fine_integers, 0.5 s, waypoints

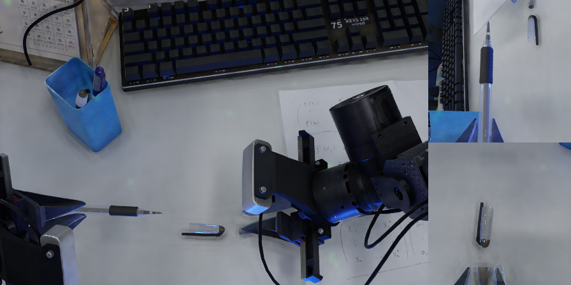R 305 -4 32, 2 80 -60, 100 -3 0, 18. L 286 188 99, 57 -68 -47, -62 3 -79, 10. Camera -5 0 715, 52 5 -85, 1 -100 -6
30511,-411,3153,-16962,-16434,-8465,1778,28614,18774,9882,-14305,21688,-15536,977

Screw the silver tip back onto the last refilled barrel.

30210,-203,1273,-16968,-16300,-8481,1800,28617,18779,9879,-14322,21675,-15504,0
